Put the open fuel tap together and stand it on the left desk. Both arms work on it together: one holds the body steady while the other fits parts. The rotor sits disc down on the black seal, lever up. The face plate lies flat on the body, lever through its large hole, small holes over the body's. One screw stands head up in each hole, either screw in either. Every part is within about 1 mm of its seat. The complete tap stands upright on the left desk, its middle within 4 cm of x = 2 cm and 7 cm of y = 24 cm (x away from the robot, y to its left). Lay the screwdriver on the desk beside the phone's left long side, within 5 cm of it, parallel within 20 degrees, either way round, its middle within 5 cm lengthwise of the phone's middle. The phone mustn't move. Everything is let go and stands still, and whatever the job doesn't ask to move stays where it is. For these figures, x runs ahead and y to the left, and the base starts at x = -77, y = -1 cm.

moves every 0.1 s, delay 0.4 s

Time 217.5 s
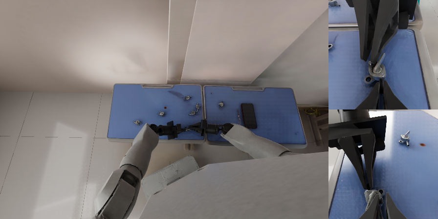C570 R533739307407533516516498599009e614638235 L527743303589545510506509401006e463642222 E474570

hold
hold
hold
hold
R501500500
R501500499
hold
hold
R501500499
hold
R501500499
R501500498
R501500498
R501500498
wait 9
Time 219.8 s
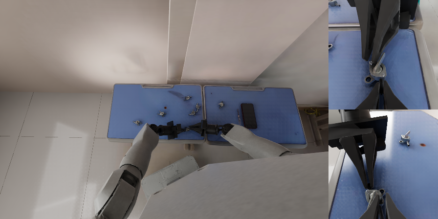C570 R533739307407533516516498599009e614638234 L527743303589545510506509401006e463642222 E474570

hold
R500500500
R500500499
hold
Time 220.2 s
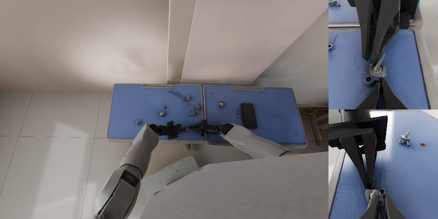C570 R533739307407533516516498599009e614638234 L527743303589545510506509401006e463642222 E474570

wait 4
R500498500
R500497500501499500500
R500496500
R501495501502499500500
R501496502
R501497502
R499497503
R499497503
R499497503
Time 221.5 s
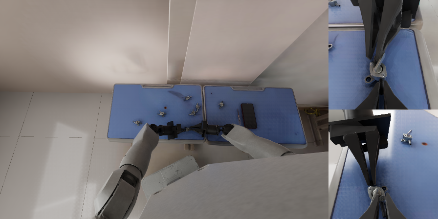C570 R534740306407534515515497599009e615638234 L527743303589545510506509401006e463642222 E474570

R499497503
R500498502
R500499502
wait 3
R503492499
R505484497
R513484492
R519489490
R518492490
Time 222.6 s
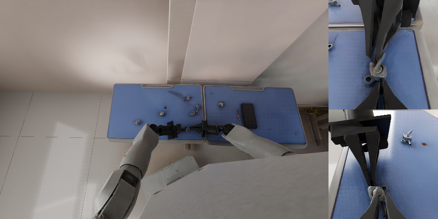C570 R534739306407534515515497599009e616637234 L527743303589545510506509401006e463642222 E474570

R512496493
R510497495
R508495496
R507494497
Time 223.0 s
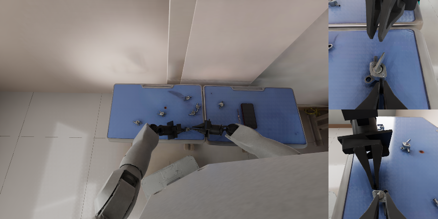C570 R539733303407533515514496599009e622634231 L527743303589545510506509401006e463642222 E474570

R507495498
R506496499
R506497496
R506497496
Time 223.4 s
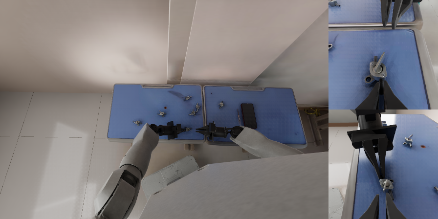C570 R542731301407533515514496599009e626632229 L527743303589545510506509401006e463642222 E474570

R506497497
R504498499
R502499500
hold
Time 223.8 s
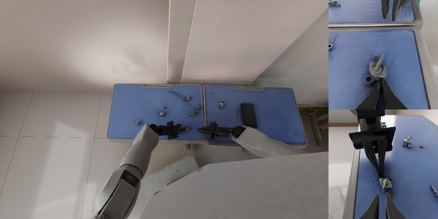C570 R544730300407534515514496599009e628631228 L527743303589545510506509401006e463642222 E474570

hold
L500499500500500500517
L500499500500500500517
L500499500500500500511
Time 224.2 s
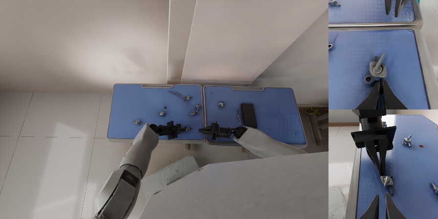C570 R545730300407534515514497599009e629630228 L527743303589545510506509401006e463642222 E474570

hold
hold
hold
hold
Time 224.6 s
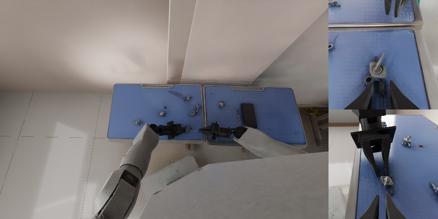C570 R545730300407534515515497599009e629630228 L527743303589545510506509401021e463642222 E474570

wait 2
L498498500
L495496500
L493496499
L491498497
L485492497
L480484498
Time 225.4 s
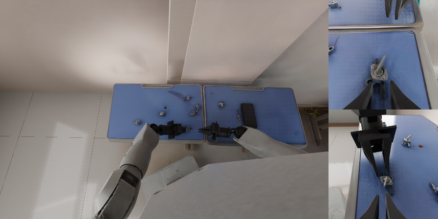C570 R545730300407534515515497599009e629630228 L527742304589545509506510401022e463642222 E474570

L474481499
L470483497
L481491496
L492498496
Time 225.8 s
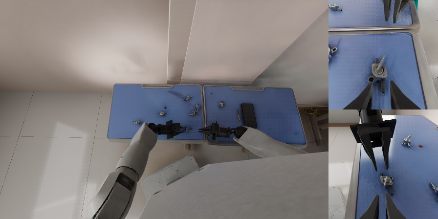C570 R545730300407534515515497599009e629630228 L524737304589545509505510401022e457642218 E474570

L500502497
L503500498
L502500499
L501501498
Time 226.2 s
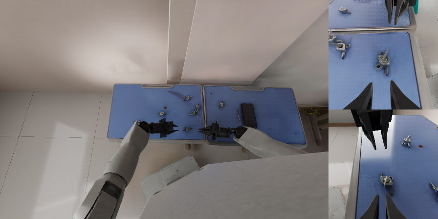C570 R545730300407534515515497599009e629630228 L514733304588546510506510401022e450642213 E474570

hold
hold
hold
hold
